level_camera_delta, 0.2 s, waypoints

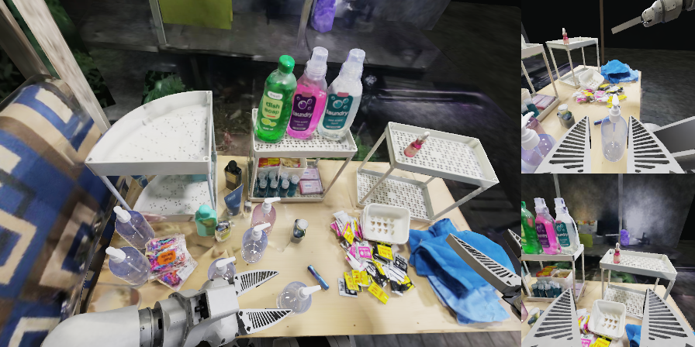R 490 421 165, -8 36 93, 100 -2 9, 119. L 89 542 76, 85 46 27, 30 0 -95, 65. Camera 753, 8 82 57, 100 -10 0

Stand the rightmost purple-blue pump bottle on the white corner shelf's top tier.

L504507495501500500501
